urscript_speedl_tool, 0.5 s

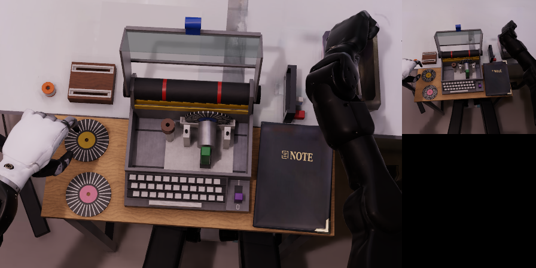R 304 1136 506, 34 94 7, -4 -6 100, 17, tips -28 95 159, -33 136 174, -34 100 113, -51 109 108, -69 116 101. L -231 1080 305, 33 93 14, 34 -26 90, 35, tips -11 105 153, -10 168 148, 8 124 97, 22 122 94, 44 125 93. Camera 1267, 0 96 28, 100 0 0

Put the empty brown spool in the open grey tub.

speedl(in_tool([0.042, -0.041, -0.018, -0.05, 0.15, -0.12]), a=5) # right
rq_move(79) # right
set_thumb([-0.001, -0.011, 0.005]) # right
set_index([0.001, 0.020, 0.004]) # right
set_middle([0.000, 0.000, 0.000]) # right
set_ring([0.000, 0.000, 0.000]) # right
set_little([0.000, 0.000, 0.000]) # right
speedl(in_tool([0.000, 0.000, 0.000, 0.00, 0.00, 0.00]), a=5) # left
rq_move(112) # left
set_thumb([0.000, 0.000, 0.000]) # left
set_index([0.000, 0.000, 0.000]) # left
set_middle([0.000, 0.000, 0.000]) # left
set_ring([0.000, 0.000, 0.000]) # left
set_little([0.000, 0.000, 0.000]) # left
